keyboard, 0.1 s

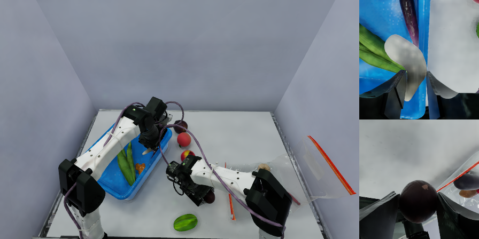R 102 779 274, 27 95 17, 65 -31 69, 49. L -127 668 437, 7 94 33, 88 10 -47, 30. Camera 864, -1 75 66, 100 1 0

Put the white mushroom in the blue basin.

R> a13 f6 w1 q1 x42 L> a14 s1 e1 j1 x30
